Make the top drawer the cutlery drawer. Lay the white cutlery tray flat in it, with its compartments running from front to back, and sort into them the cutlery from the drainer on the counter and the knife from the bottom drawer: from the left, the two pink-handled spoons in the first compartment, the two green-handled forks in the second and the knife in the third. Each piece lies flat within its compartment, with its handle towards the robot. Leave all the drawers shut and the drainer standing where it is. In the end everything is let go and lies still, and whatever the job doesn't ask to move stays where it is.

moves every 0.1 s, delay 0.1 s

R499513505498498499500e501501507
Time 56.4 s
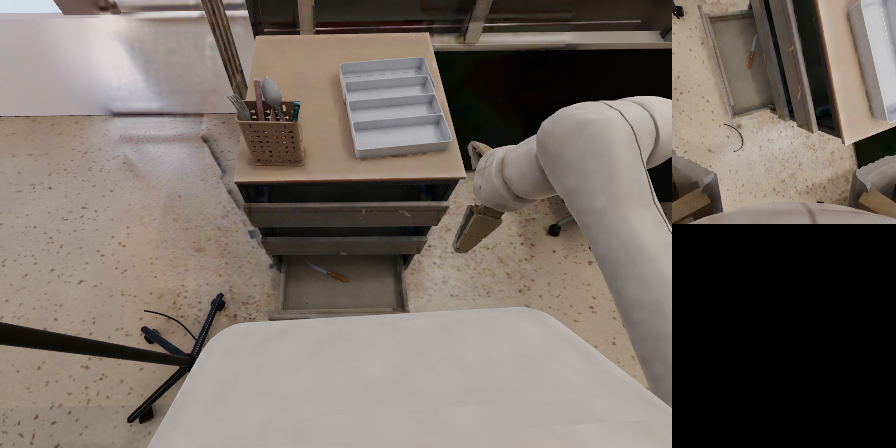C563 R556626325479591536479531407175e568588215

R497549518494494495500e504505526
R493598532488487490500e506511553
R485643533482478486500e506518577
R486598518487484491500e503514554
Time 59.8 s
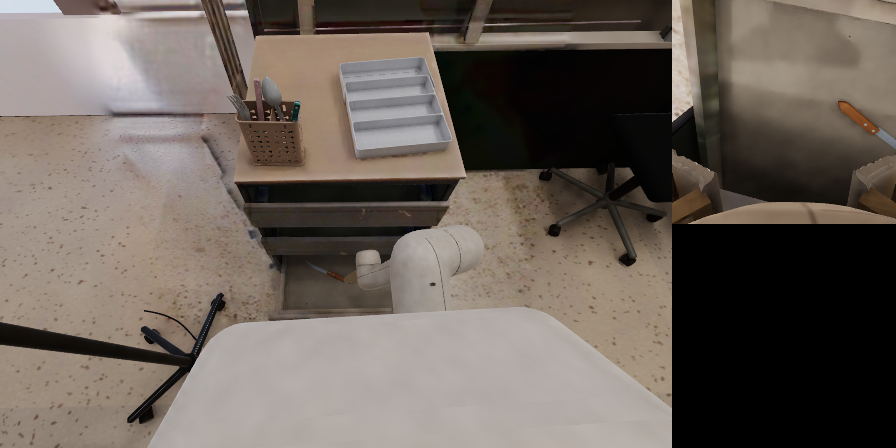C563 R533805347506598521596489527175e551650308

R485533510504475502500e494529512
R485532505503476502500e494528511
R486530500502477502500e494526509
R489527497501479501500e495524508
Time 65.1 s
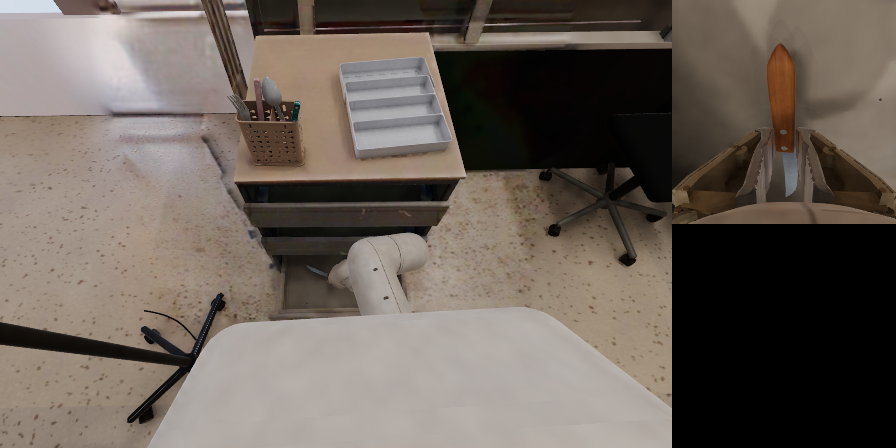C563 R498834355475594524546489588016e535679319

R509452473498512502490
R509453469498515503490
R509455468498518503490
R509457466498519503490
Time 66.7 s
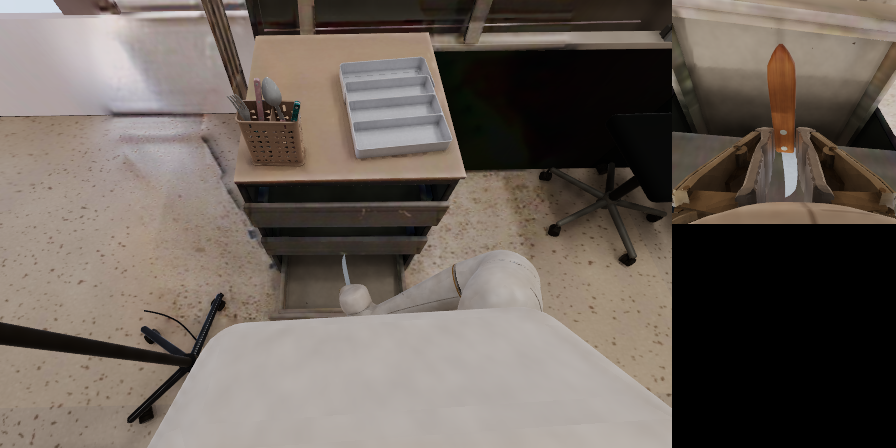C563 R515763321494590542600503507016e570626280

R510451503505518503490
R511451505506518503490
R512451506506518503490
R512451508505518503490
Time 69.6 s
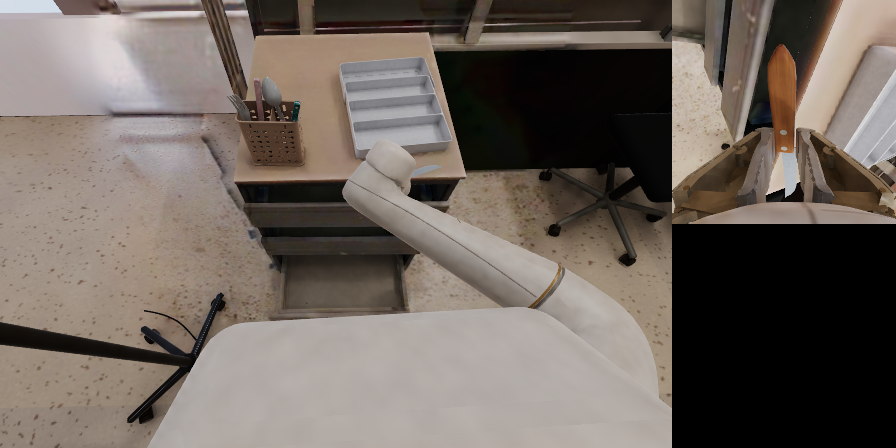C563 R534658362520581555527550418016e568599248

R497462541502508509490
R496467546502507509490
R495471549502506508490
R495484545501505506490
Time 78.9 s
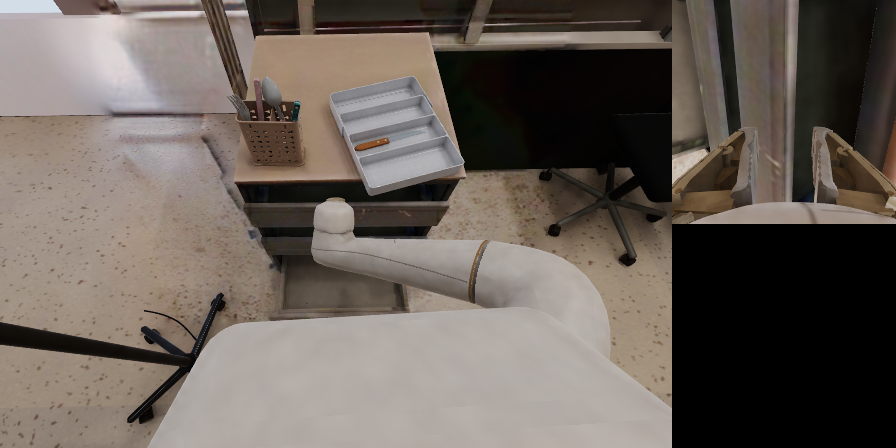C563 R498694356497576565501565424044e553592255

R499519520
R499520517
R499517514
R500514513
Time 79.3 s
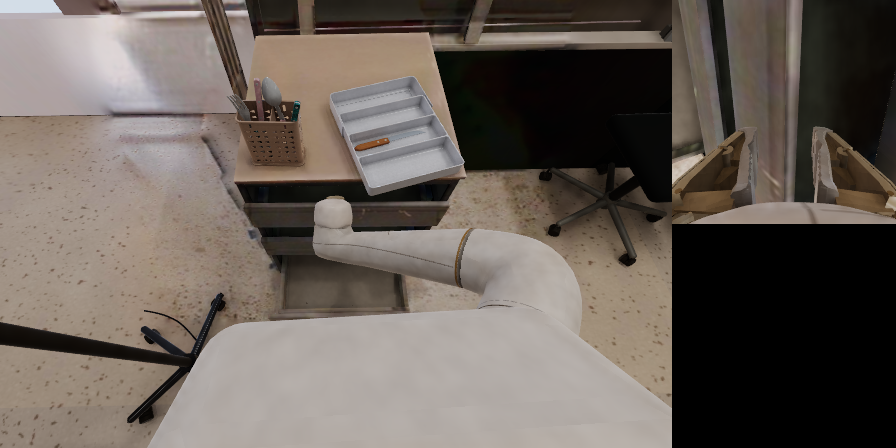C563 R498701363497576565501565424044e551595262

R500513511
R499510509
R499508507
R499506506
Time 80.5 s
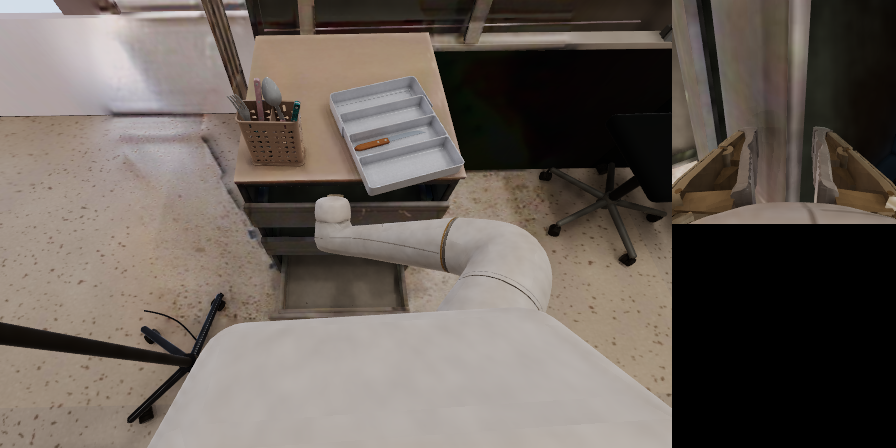C563 R498709369497576565501565424035e548598270

R500499501500500500484
R500500500500500500491
R500500500500500500491
R500500501500500500491
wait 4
R500500489
R500500478
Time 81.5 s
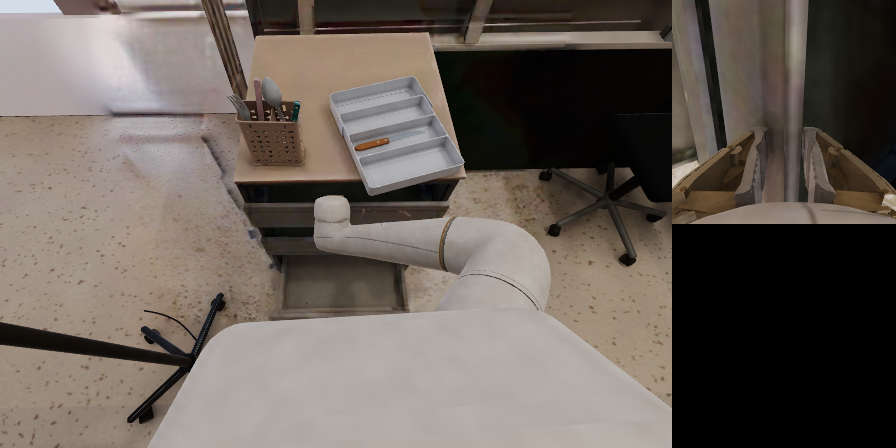C563 R498708368497576565501565424027e549598269

R500500466
R500500462
R500500471
R500500471497499500490
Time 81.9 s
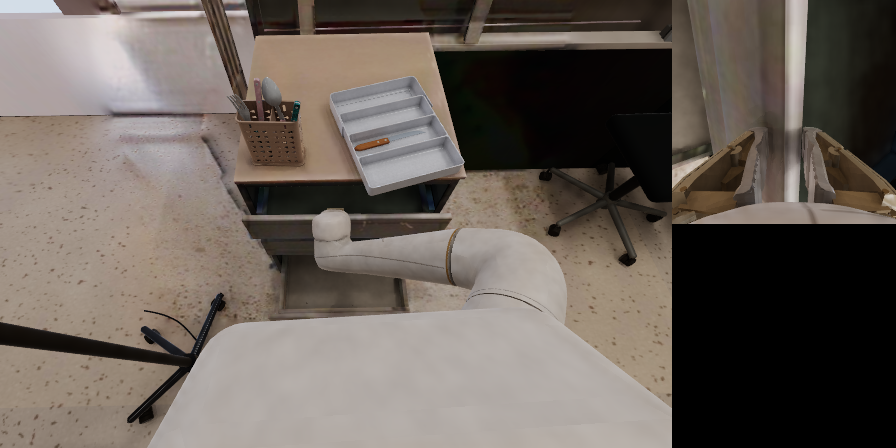C563 R498708356498576565501565424027e551595263

R500500465495500500490
R500500461494500500490
R500501461492500500490
R500501461491499500490
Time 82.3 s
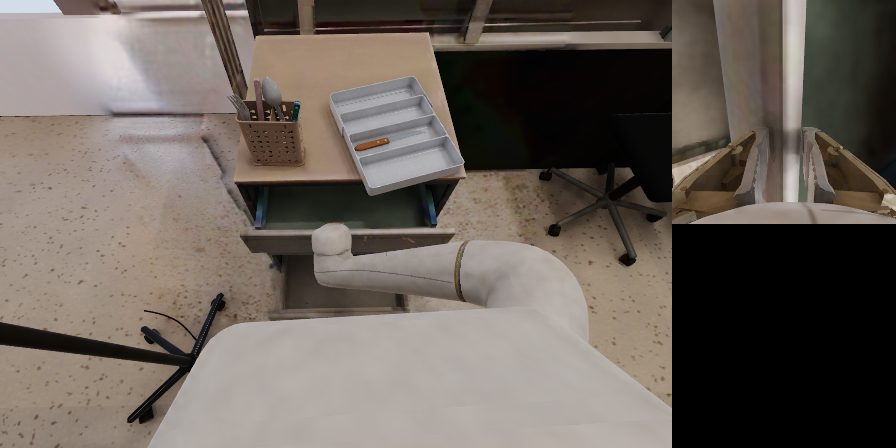C563 R498708343498581558501558419025e553593255

R500501461491499500504
R500502461490500500500
R501502460490500500500
R501502461490500500500
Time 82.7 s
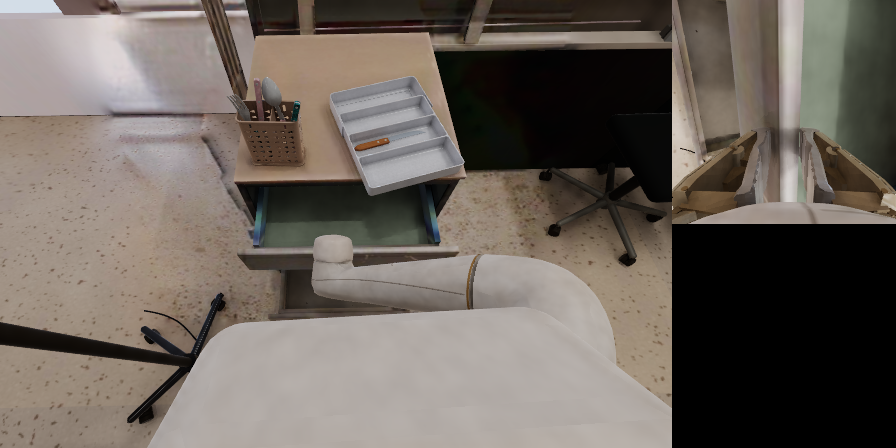C563 R499708328497588547501547412022e555590248

R501502460490500499500
R501502460490500499500
R501503461490499500500
R501502461491500500500
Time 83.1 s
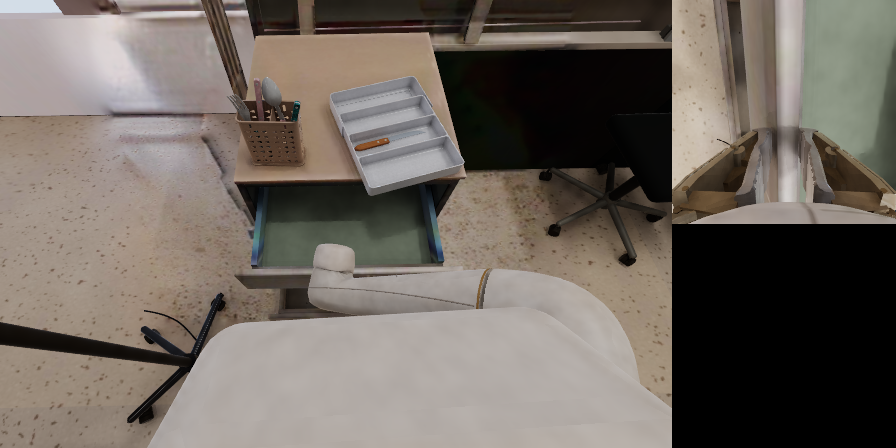C563 R499708313497594534502534406021e557589241

R502502461491500499500
R502501461490500499500
R500500500500500500500
R500500500500500500500
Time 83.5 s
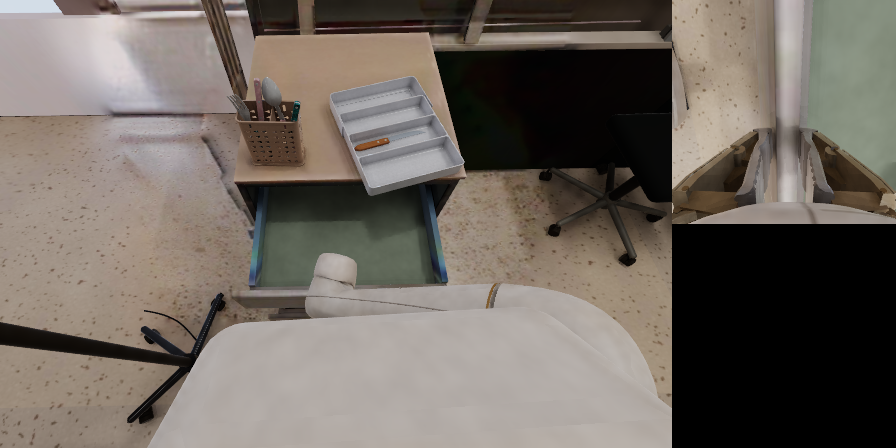C563 R499708302498597525501525403020e557588237

R500500498
R500501490
hold
hold
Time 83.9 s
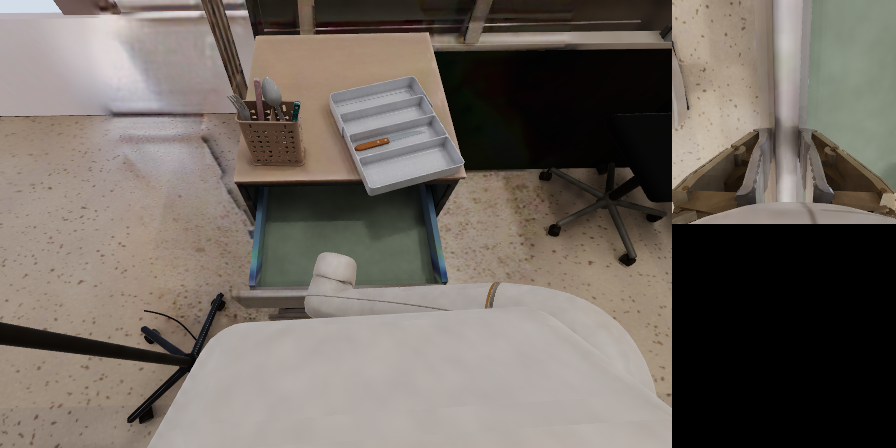C563 R498708302498597524502524403019e557588237

hold
R502500489497500500500
R502500478495500500500
R502500467492501499500
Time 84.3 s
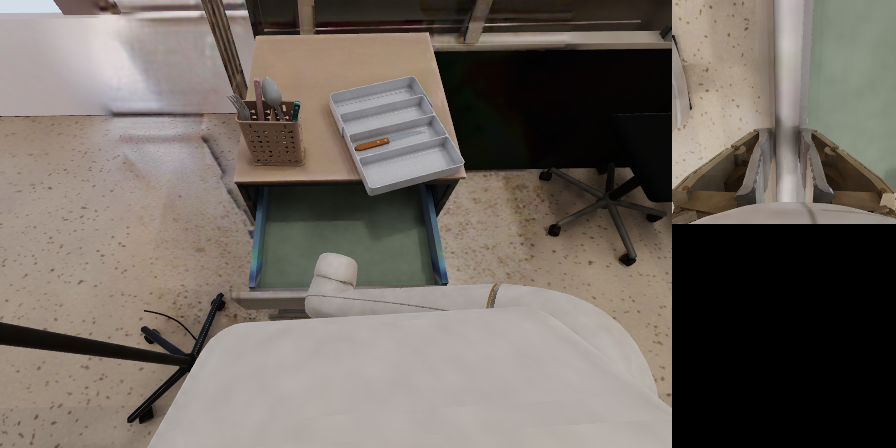C563 R498708299497598522502522402019e558588236

R502501464491500499500
R502501473494500499500
R502501477495500499500
R501500479495500500500
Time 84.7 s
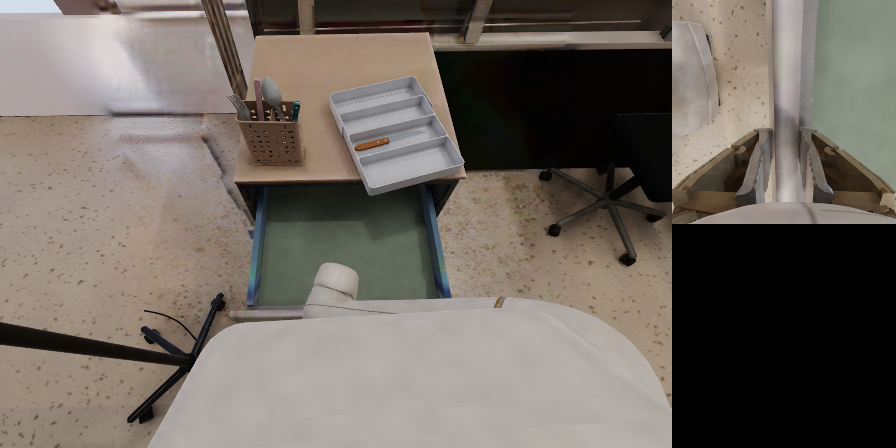C563 R499708287498599512502512401019e558587232

R501500478494500500500
R501500483496500499500
R501500488
R501500490498500500500
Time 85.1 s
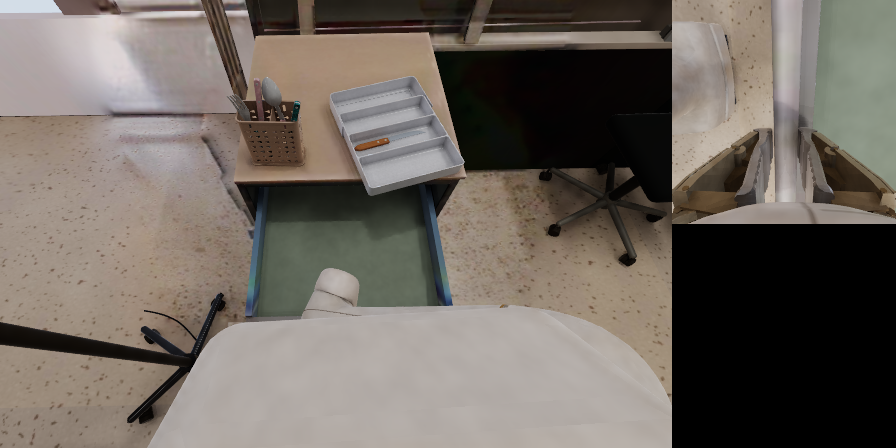C563 R499708281499600506502506400019e558587230

R501500491497501500500
R501501491
R501501492498500500500
R501501491
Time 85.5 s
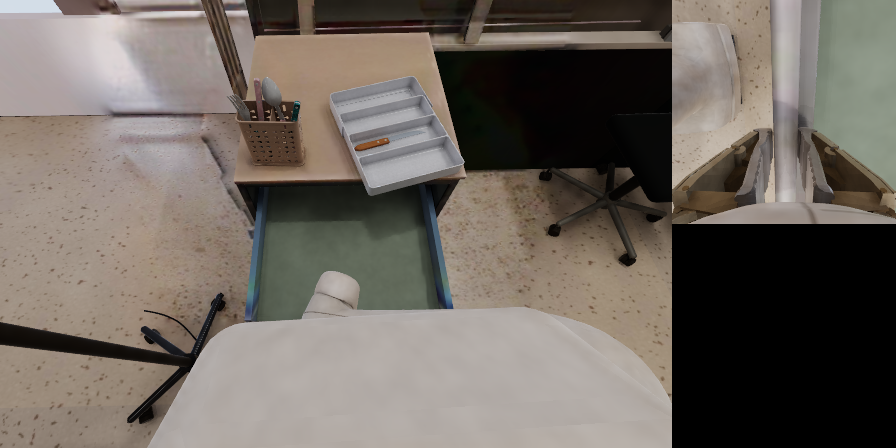C563 R499708278498600504502504400019e558587228

R501501492498500499500
R502500492497500499500
R501500494
R501501496499501500529
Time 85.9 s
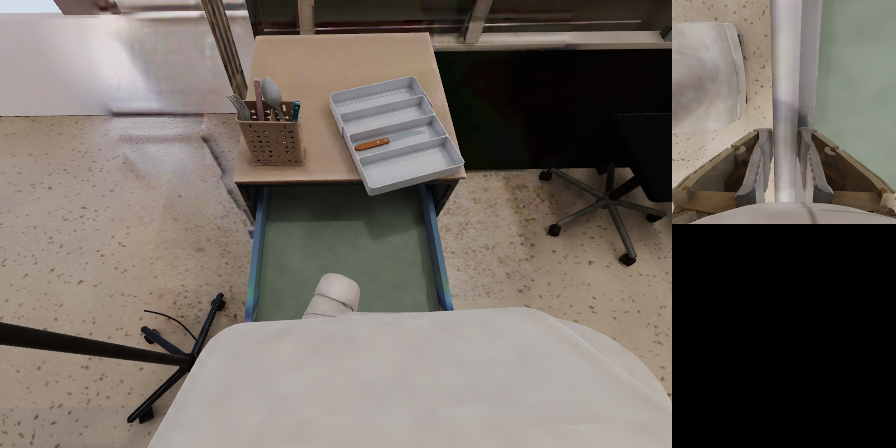C563 R499708276499600502502502400019e558587228

R501501498500501500529
R501500499500500500518
hold
hold
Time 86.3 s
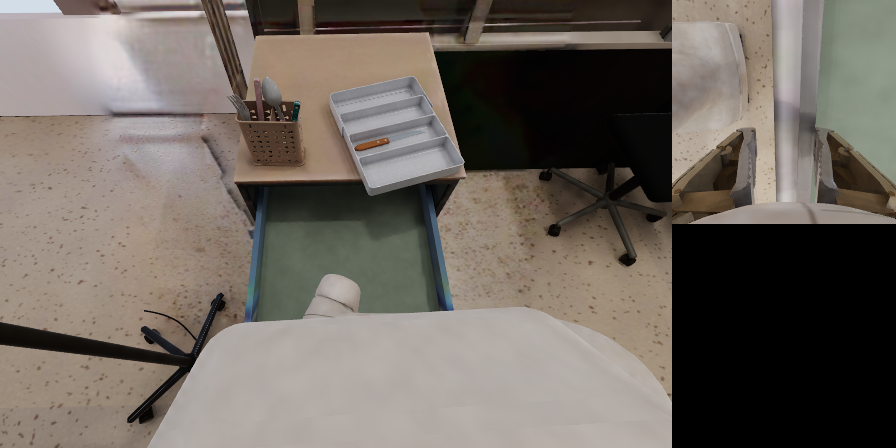C563 R500708275499600501502501400047e558587227

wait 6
R500488500
R500476501
R503465511501500500540
R506460519502500499540
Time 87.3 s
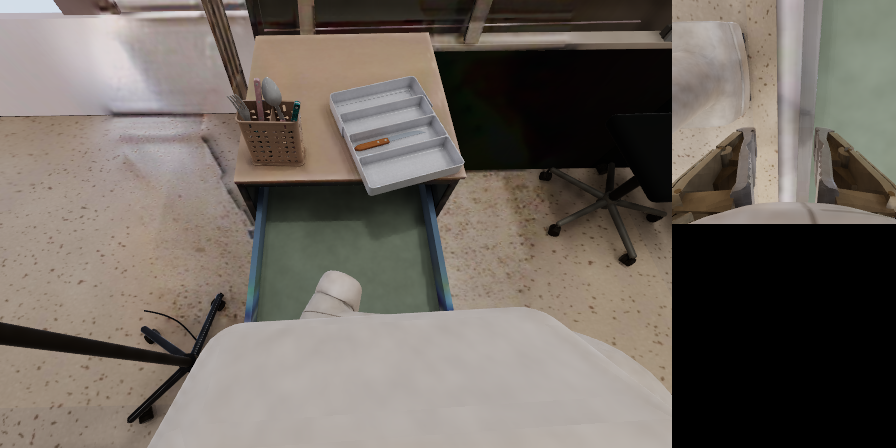C563 R500702275500600501503501400054e559586224

R510462533503499498540
R514466543504497498540
R515469546504497498530
R515469546504498498514
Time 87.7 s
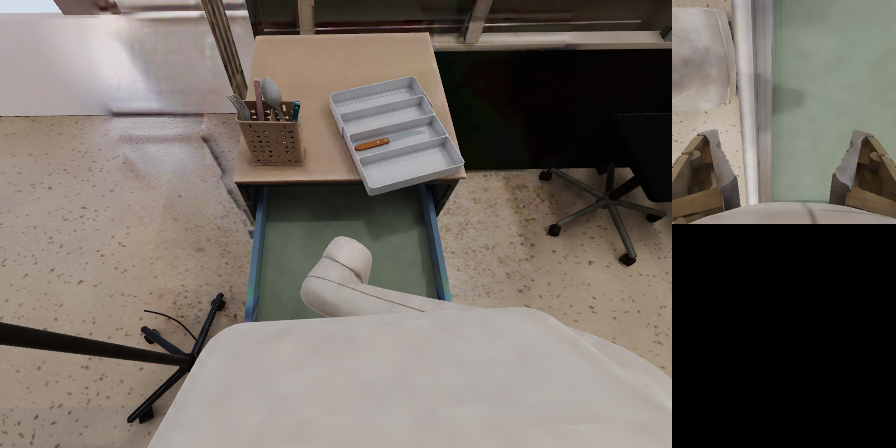C563 R505687289503600505506505400113e561586223

R515469546503497497500
R515469546503497497500
R514470546503497498500
R515469546504497498500
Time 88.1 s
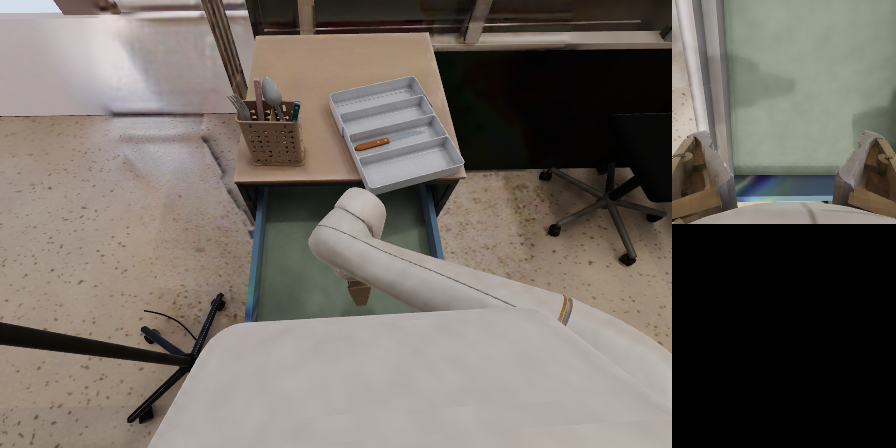C563 R513673309508599511511510401121e561587231

R515469546504498497500
R515470546503498497500
R514471547503497497500
R515471547504497497500
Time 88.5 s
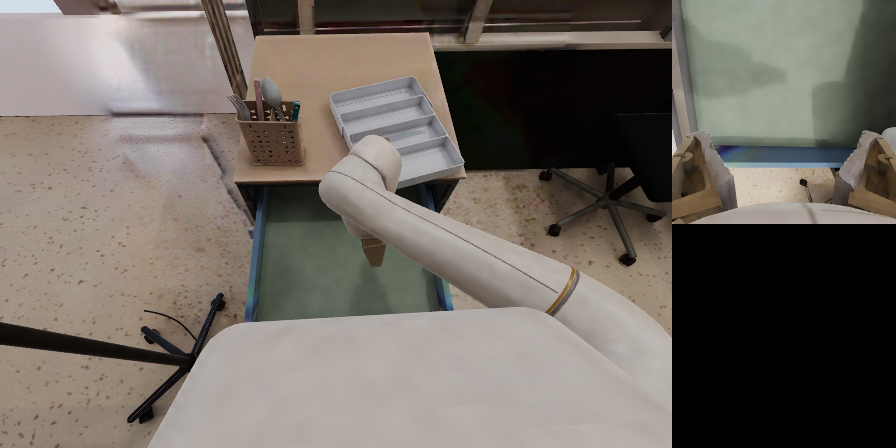C563 R521660328512598516515514402121e560589239

R512477541503497498500
R510483536502498499500
R510487534502498498500
R506492522
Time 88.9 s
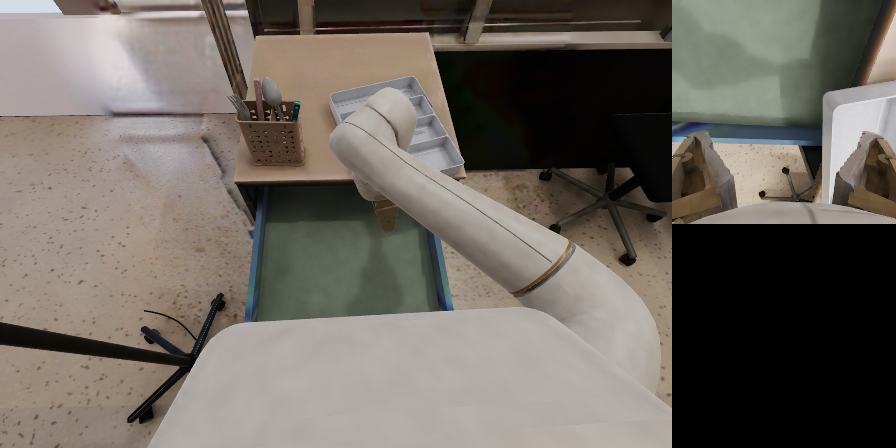C563 R526651343514597521520518404121e558590248

R505495523502499499500
R509493530502498498500
R511493535502498498500
R505497523e489500513
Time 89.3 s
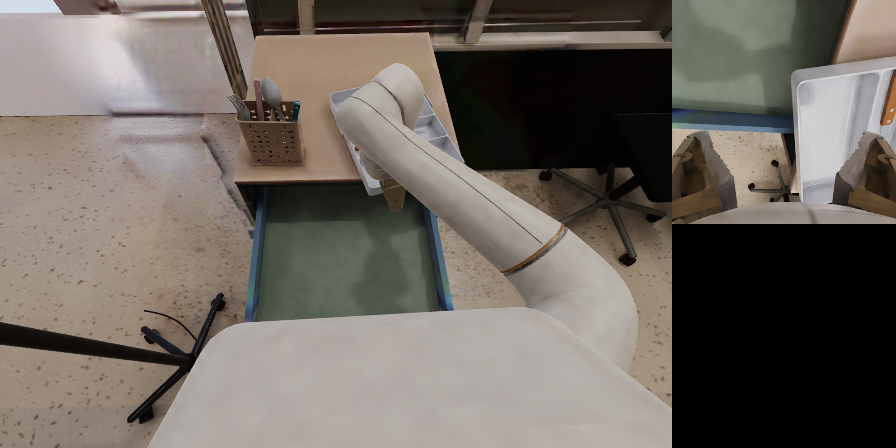C563 R530648353516596524522520405121e556592254

R506500524502499499500e488499512
R507498530503497498500
R509499536503498497500
R506501524
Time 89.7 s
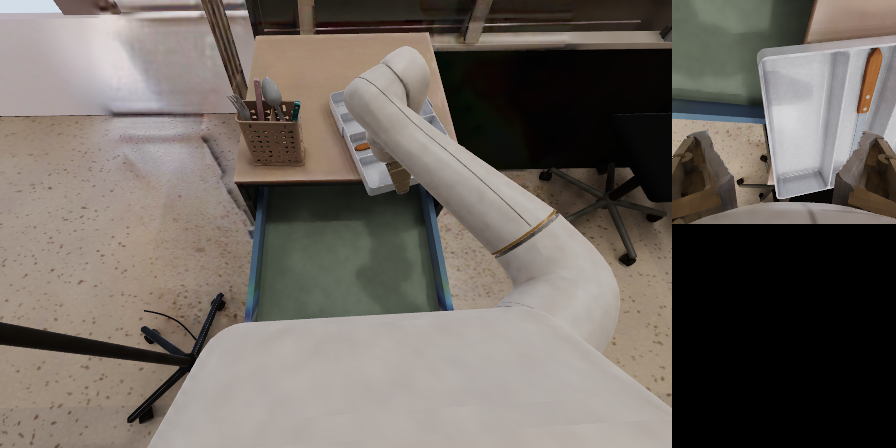C563 R534647364517595527525522406121e552593260

R505503523501499499500
R507502526501498499500
R508504526501499498500
R505504521502499498500e486502512
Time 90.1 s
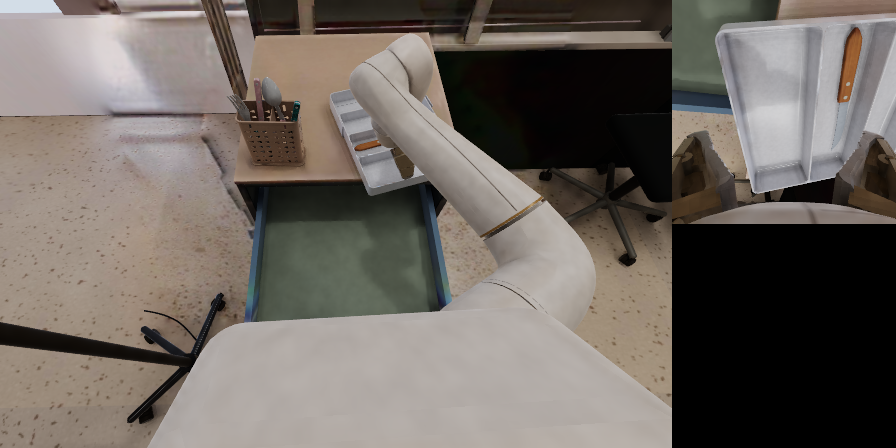C563 R537648373519594529527523406121e549595266

R502503513e488498506
R500501510
R501501511
R502502511
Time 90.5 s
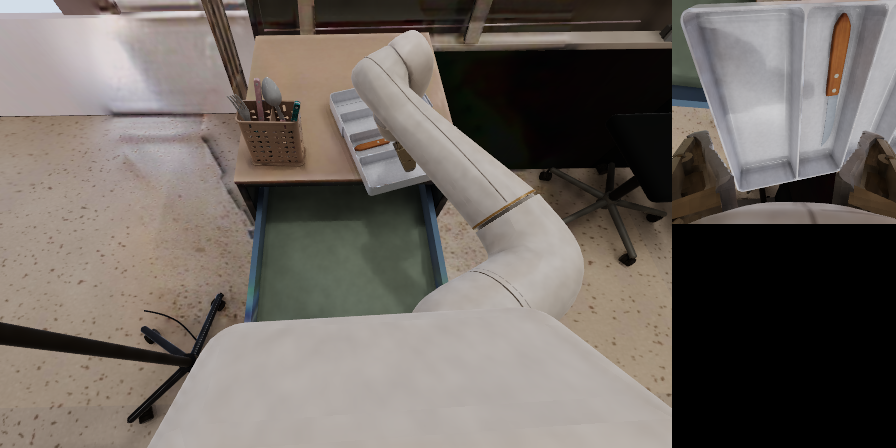C563 R538648378519593530528524407121e546596269

R501502509501499499500
R501501507
R502501506e491499503
R502501507e490499503
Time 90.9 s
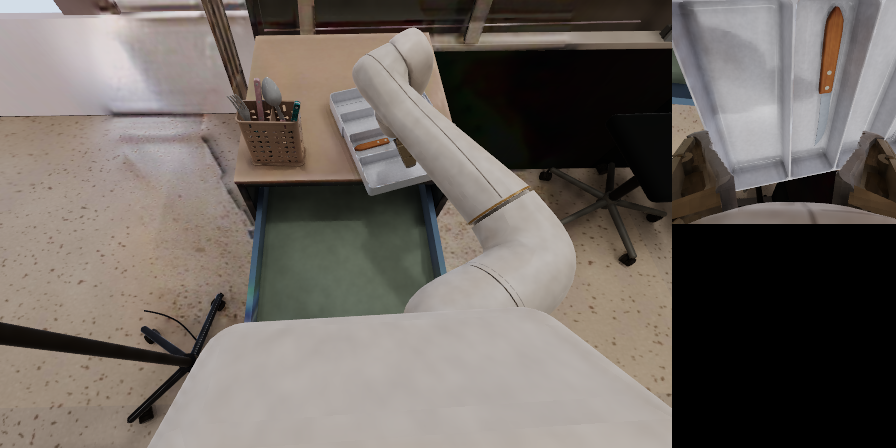C563 R539649381519593531528525407121e545596271

R499501507
R498501506
R499501504
R499501502
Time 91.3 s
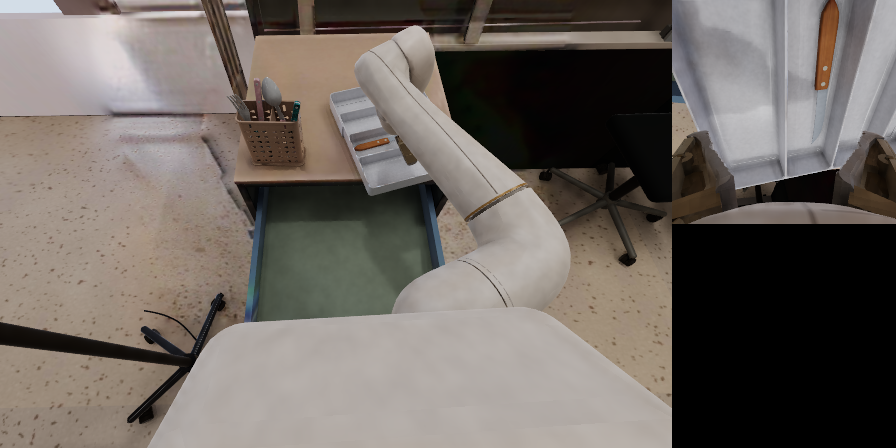C563 R540649382520593531529525407121e542597273

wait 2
R501505509498500500500
R502510518496500500500
R504518524495500499500
R507521525494500499500
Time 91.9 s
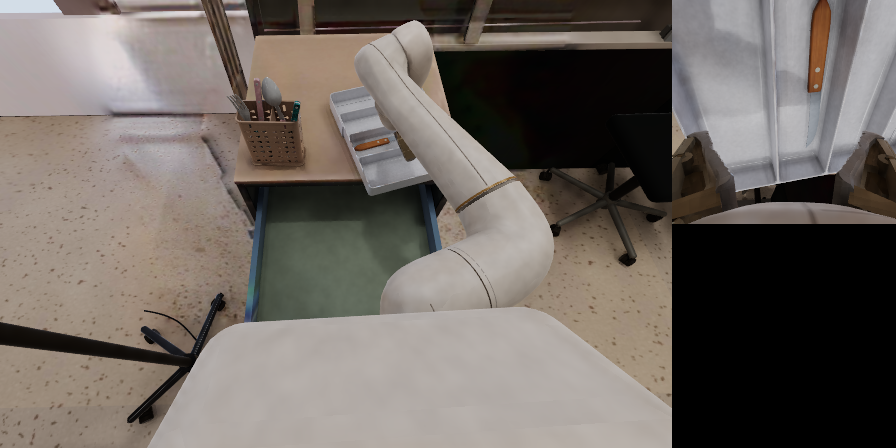C563 R540652389519594527530521407121e539601279

R506516516496501499500
R505516512497501499500e484513518
R504516510497501500500e484512516
R501512508
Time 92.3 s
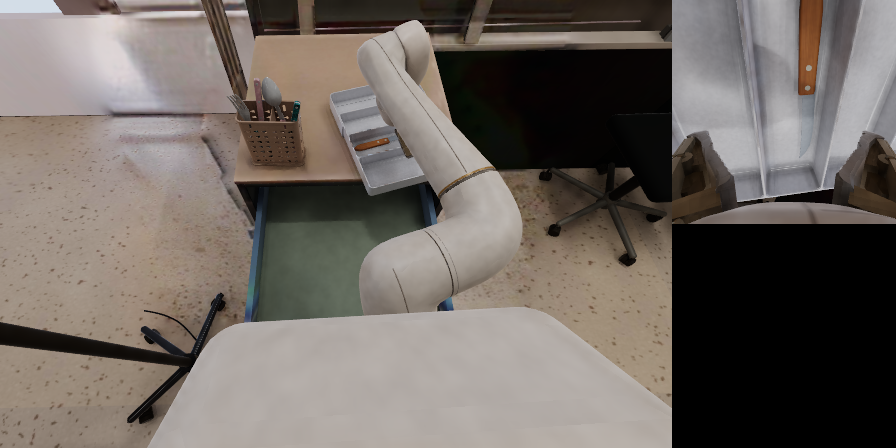C563 R541658394520596522529516406121e534607288

R500512505498500499500
R501511504
R502512503498500500500
R502509502e491503505
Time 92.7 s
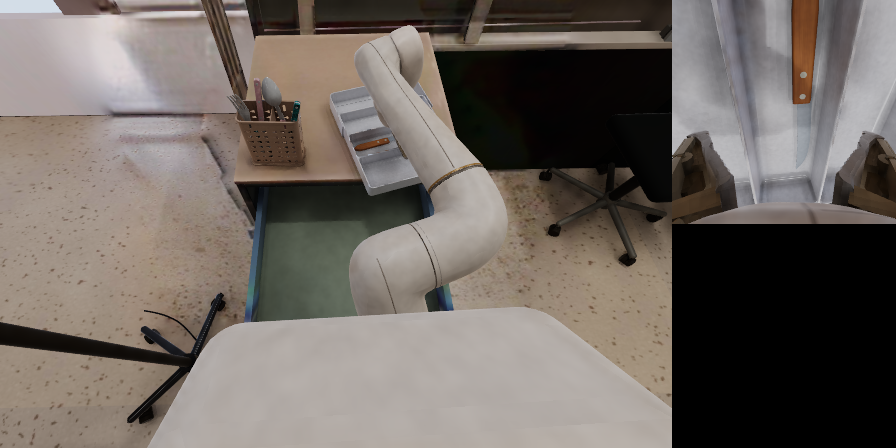C563 R541662396520596520529514405121e531610291

R502508501e490501503
R501507500
R499507500499500499500
R500506500
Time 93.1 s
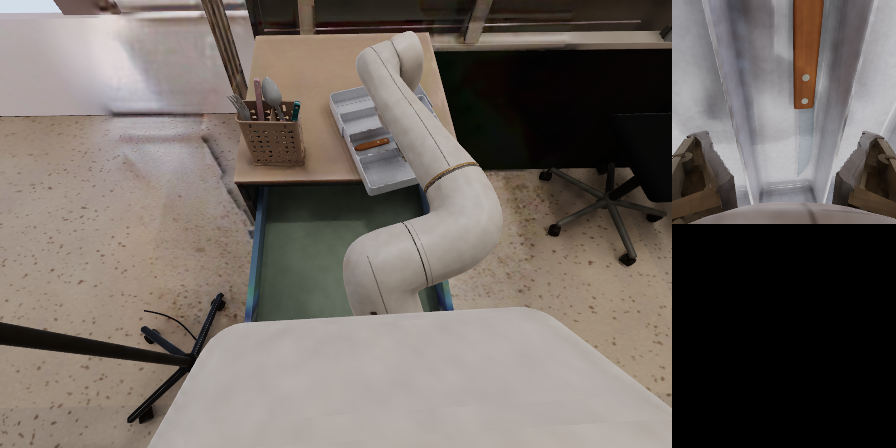C563 R542665396520596519529513405121e529611292

R500507501
R500505500499500500500e493502503
R500503500499500500460e493502502
R500501500499500499460
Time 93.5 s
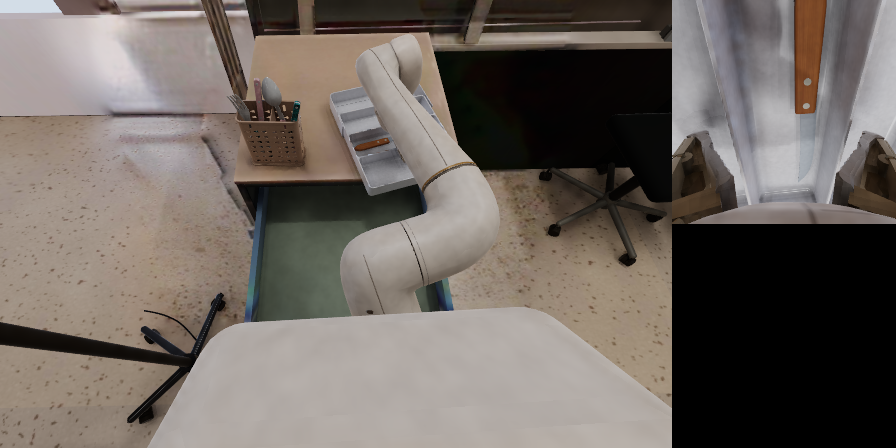C563 R542666396520596518529512405109e528611292

R499502500499500500460
R500502499499500500460
R500502499500500500460
R500502499500500500460
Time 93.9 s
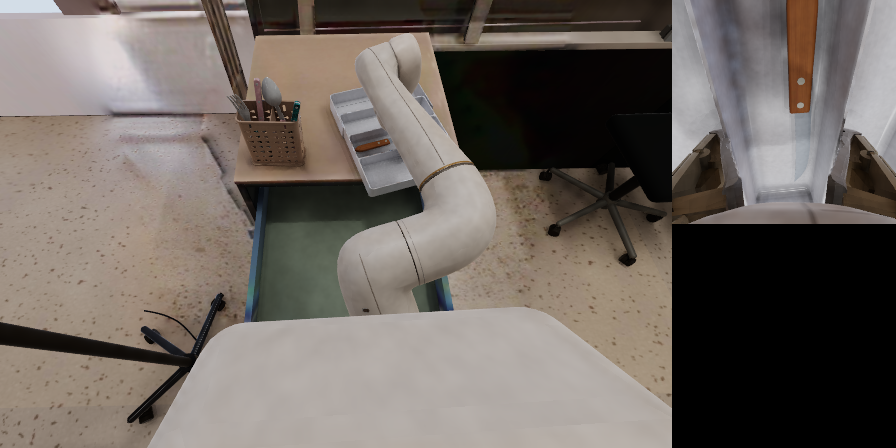C563 R542666397521596519529512405090e527611293

R500502499
R500502500
R500502500
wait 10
R500496496
R500490492
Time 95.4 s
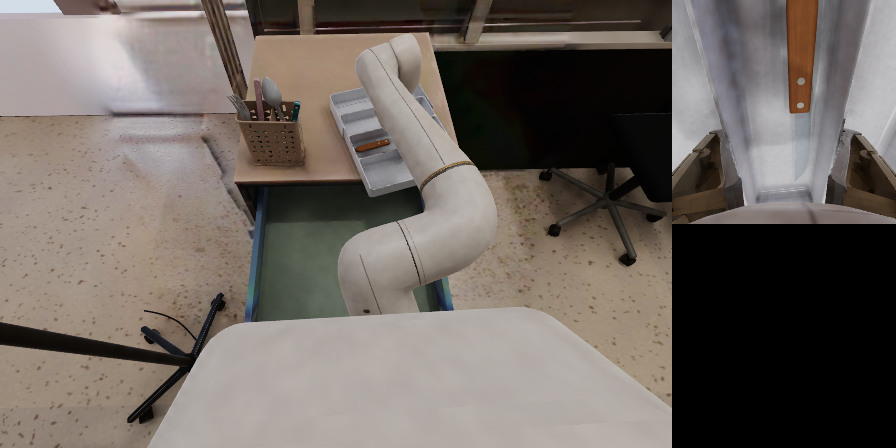C563 R542666396521596519529512405090e527610292

R501480485
R501472482
R502474475502497501490
R502481468502496501490
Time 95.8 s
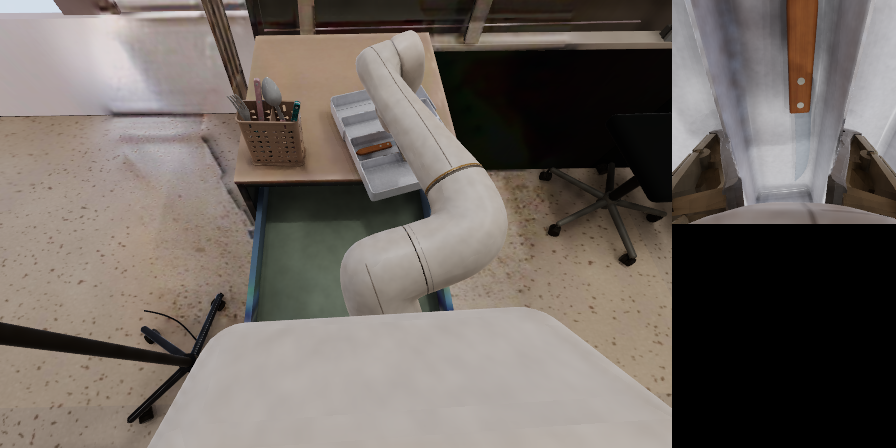C563 R542661388521596517530510405090e529604285

R502485473502497501490e508473466
R501486474502496501490e510476466
R501490469502495500490
R503489465502495501490
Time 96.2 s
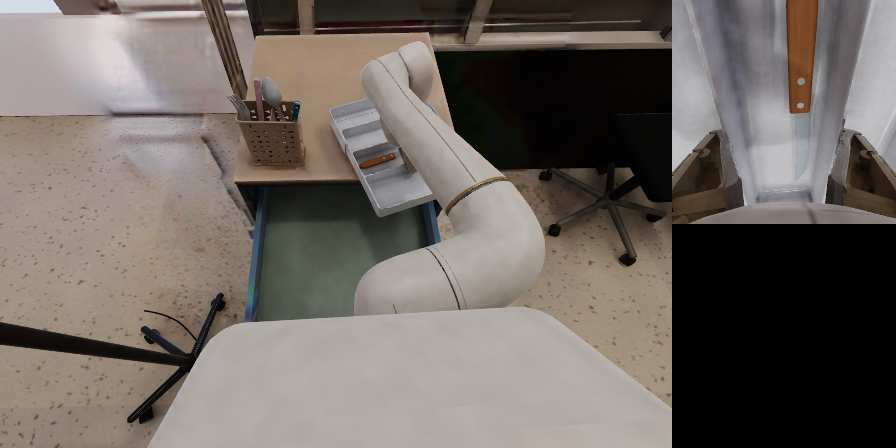C563 R544660375521596517535509407090e534595273

R501489478502497501490
R499490479502495501490
R497493472502491501490
R499491465502490502490
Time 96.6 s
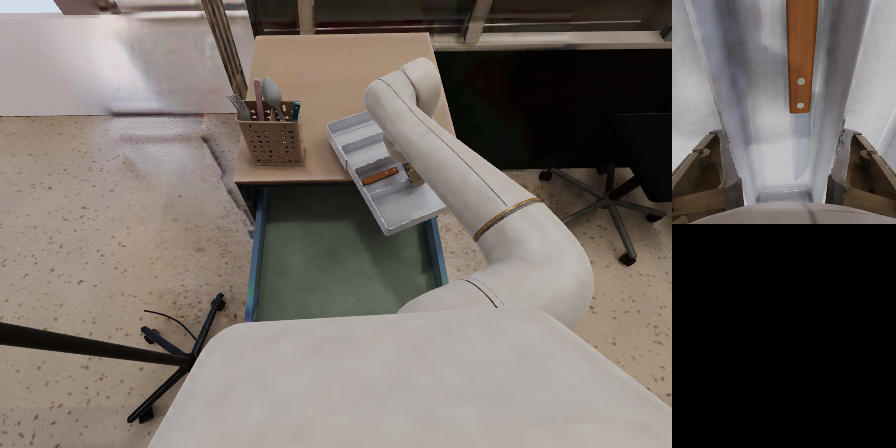C563 R544659366519596518541509409090e542590262

R500490478502493501490
R497491479502491501490
R494494472502487501490
R495493473502488501490
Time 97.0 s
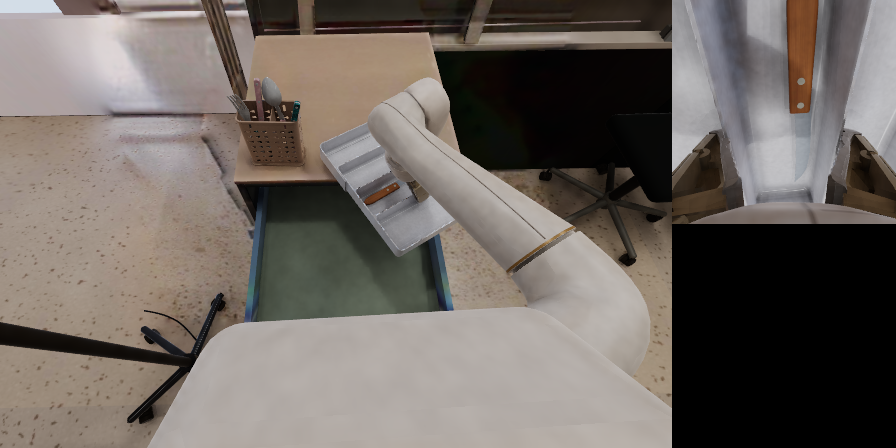C563 R543659354516596521553509416090e552588251

R494492473502486501490
R492493470502483501490
R490494468502481502490
R490494470502481502490
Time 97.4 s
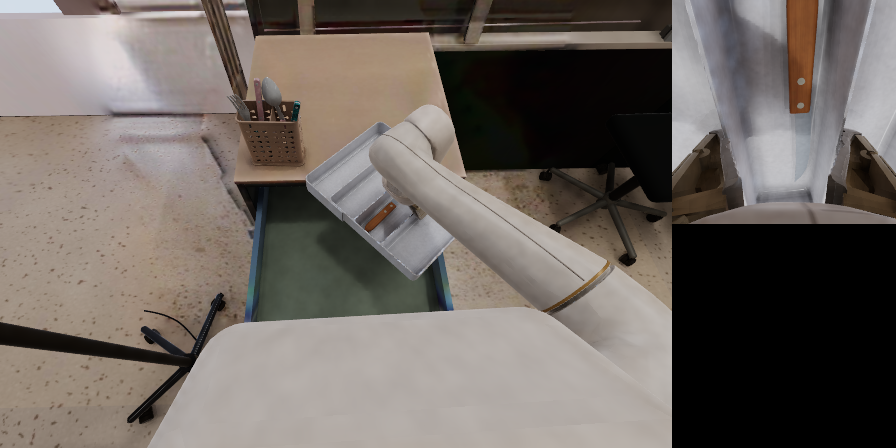C563 R539659340510597524573509433090e563588238

R489495474502481502490
R487496477502481501490
R485498481502482501490
R483499483501481502490
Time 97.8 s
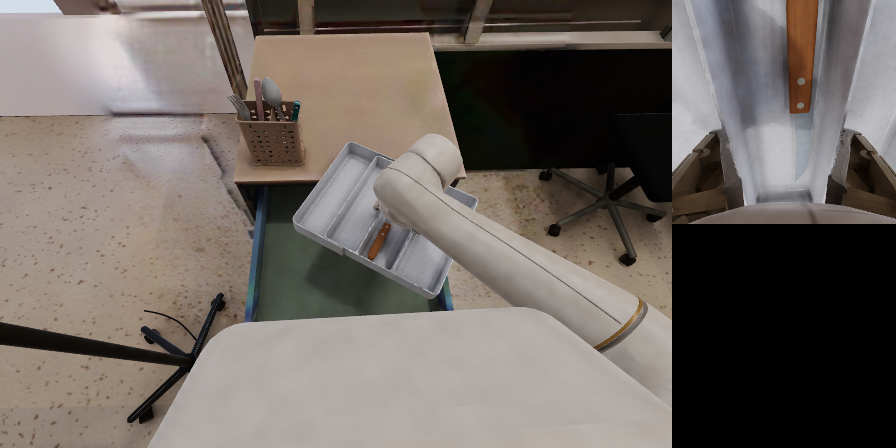C563 R535659331503597526587510452090e570590229

R481500487501481502490
R480501491502481501490
R478505494502481501490
R477508495501481502490
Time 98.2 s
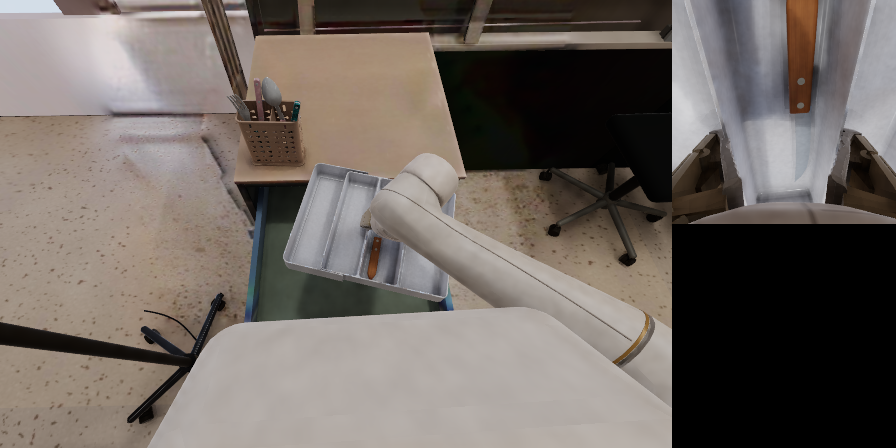C563 R527663326495597525598510482090e574592226

R480518496501484501490
R484526498501488501490e497498502
R488524498501491501490e495497502
R494526500500496501490
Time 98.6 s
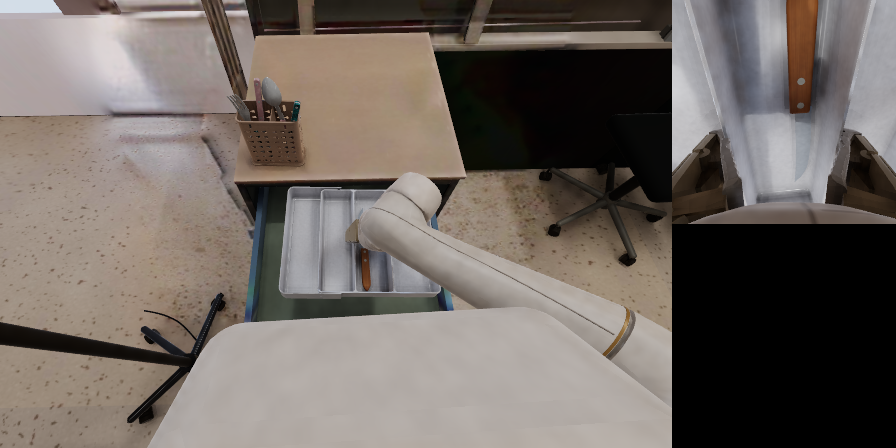C563 R520673324489596524599511501090e574592227

R498530502
R498533502
R498519502
R498520502
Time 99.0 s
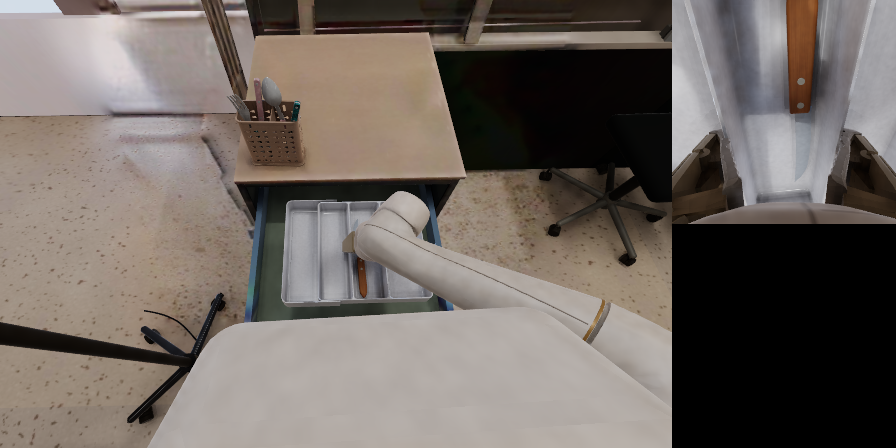C563 R520685324489597523599511502090e571591230

R497526504
R498533503
R498520503
R497520502
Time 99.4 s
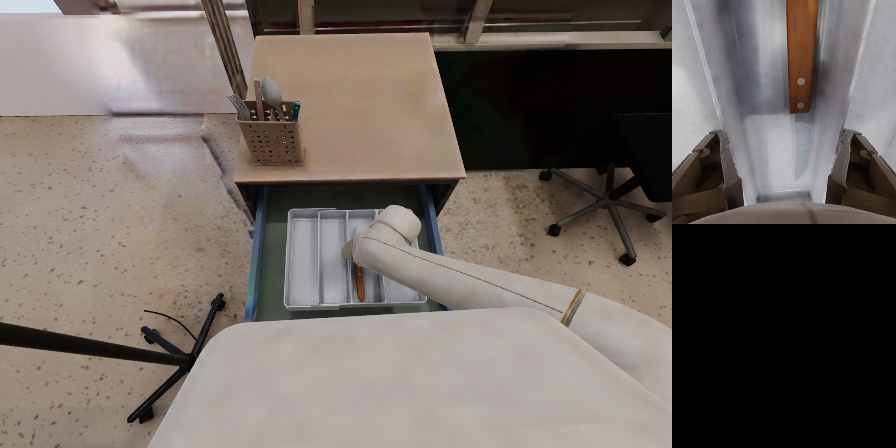C563 R519697324489597523599511502090e568590234

R496526504
R497528502
R497523502
R497519503
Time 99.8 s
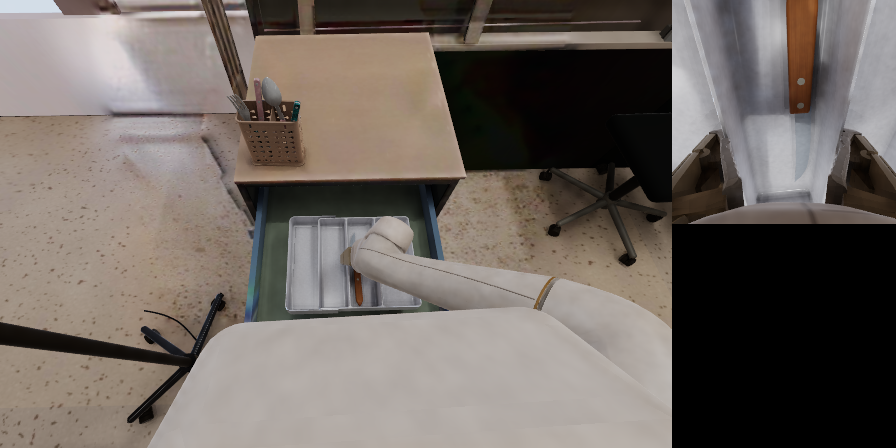C563 R519707324489597524599511502090e564589239

R497515503
R498512503
R498509503
R498507503
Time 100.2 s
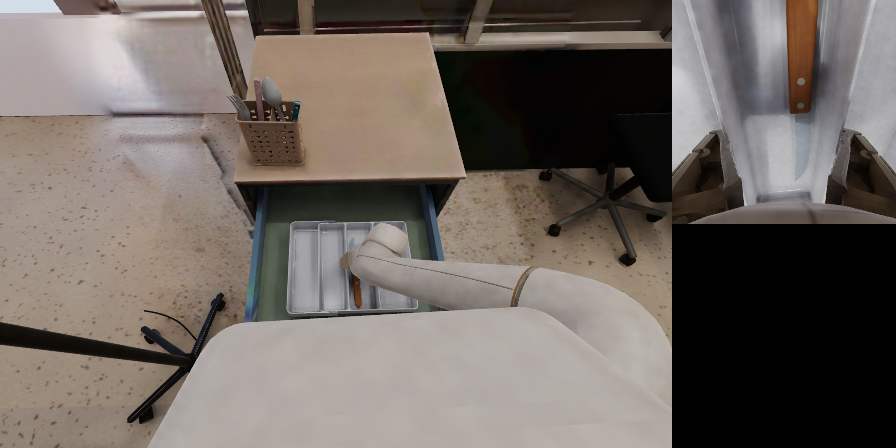C563 R519714324489597523599511502090e560588243

R498503503
R498502503
R498502504
R497502504
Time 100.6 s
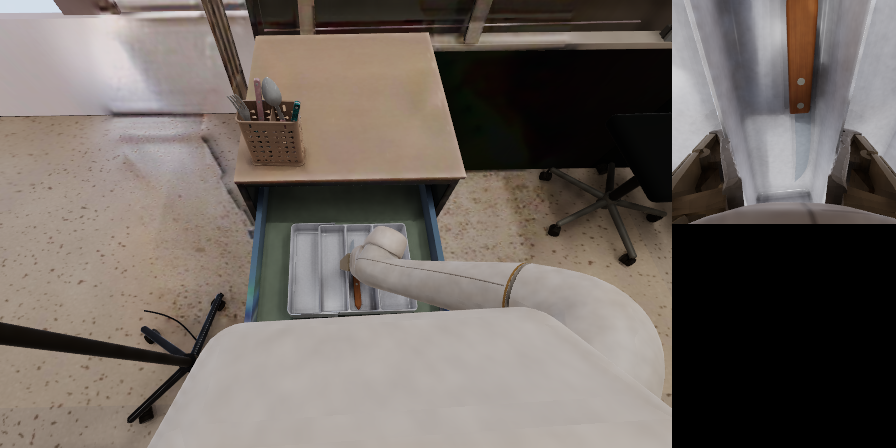C563 R519717324489597523599511502090e558588245

R497502503
R498503502
R499502502
R500502501501500500527
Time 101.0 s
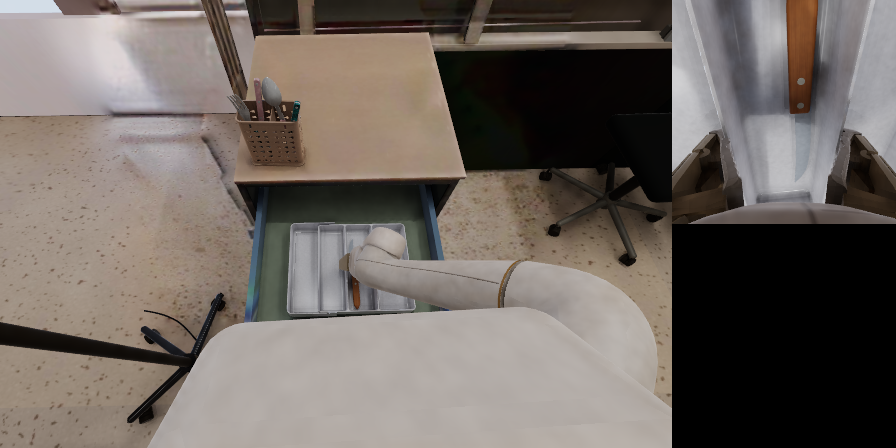C563 R518718325488596524599512502090e557588246

R500502501500500500527
R500501500500500500523
R498498502501500500505
R498497502
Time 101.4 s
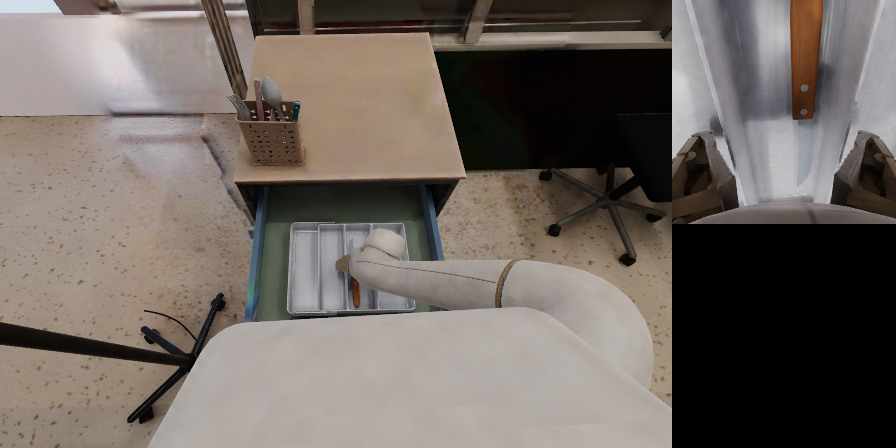C563 R518719325489596524599511501115e556588246

R498498501
R499499501
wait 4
R500490501
R500480501
R498470501
